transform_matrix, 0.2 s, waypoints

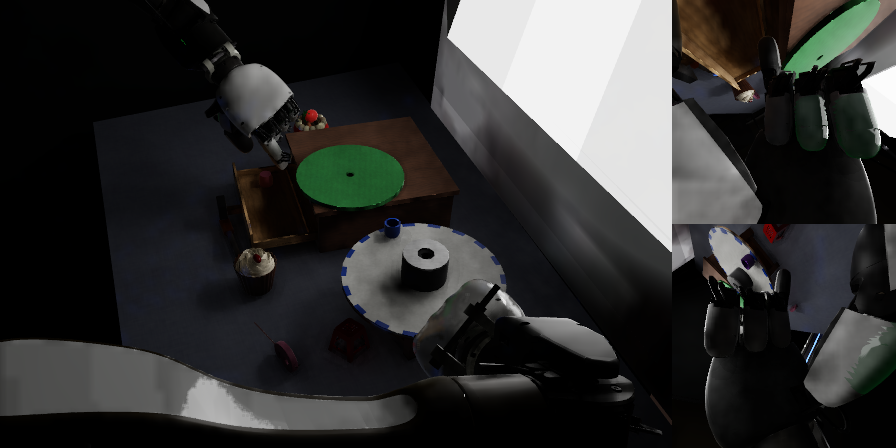R 481 -312 142, 8 -6 -100, -4 -100 5, 70, tips 27 121 71, 30 27 78, 19 75 5, 35 73 -7, 50 72 -24. L 396 263 81, -20 -13 -97, 53 -85 1, 55, tips 38 -118 67, 38 -39 71, 19 -76 8, 34 -74 -5, 46 -74 -24. Camera 222 -608 667, 25 73 -64, 95 -32 0
right matrix: 0.996 -0.041 0.077 0.481 -0.037 -0.998 -0.055 -0.312 0.079 0.052 -0.996 0.142; gripper: 0.070; thumb: 0.027 0.121 0.071; index: 0.030 0.027 0.078; middle: 0.019 0.075 0.005; ring: 0.035 0.073 -0.007; little: 0.050 0.072 -0.024
left matrix: 0.823 0.532 -0.196 0.396 0.515 -0.846 -0.134 0.263 -0.238 0.009 -0.971 0.081; gripper: 0.055; thumb: 0.038 -0.118 0.067; index: 0.038 -0.039 0.071; middle: 0.019 -0.076 0.008; ring: 0.034 -0.074 -0.005; little: 0.046 -0.074 -0.024

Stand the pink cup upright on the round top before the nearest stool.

right gripper: 0.076
left matrix: 0.826 0.524 -0.207 0.397 0.507 -0.852 -0.130 0.264 -0.245 0.002 -0.970 0.076; gripper: 0.062
